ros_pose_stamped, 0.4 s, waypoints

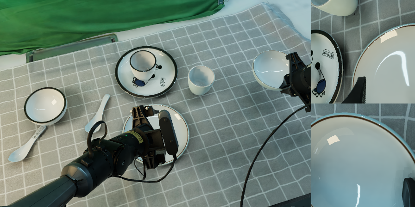R 320 -411 101, 34 1 -94, -94 -3 -34, 5. L 298 -59 83, 42 -54 -72, -86 0 -50, 85. Camera 11 26 766, 47 -13 -88, -26 -97 0
right_pose: {position: {x: 0.3196, y: -0.4105, z: 0.1011}, orientation: {x: -0.709, y: 0.684, z: -0.120, w: 0.123}}
right_gripper: {position: 0.0051}
left_pose: {position: {x: 0.2984, y: -0.0587, z: 0.0828}, orientation: {x: 0.603, y: -0.706, z: 0.372, w: 0.016}}
left_gripper: {position: 0.0849}

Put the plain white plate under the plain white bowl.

right_gripper: {position: 0.0000}
left_pose: {position: {x: 0.2248, y: 0.0319, z: 0.0647}, orientation: {x: 0.374, y: -0.839, z: 0.372, w: -0.135}}
left_gripper: {position: 0.0247}
